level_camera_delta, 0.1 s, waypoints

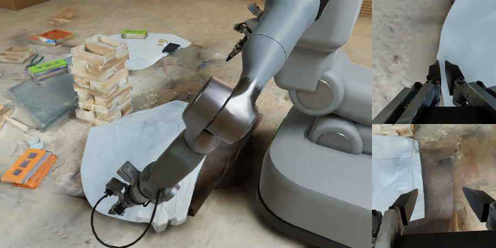R 194 630 1424, -58 80 14, 42 14 90, 70. L -246 867 752, -58 76 29, 43 -1 90, 9. Camera 927, 0 57 82, 100 0 0

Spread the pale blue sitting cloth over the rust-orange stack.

R500500500500500500501 L504511503499499500491
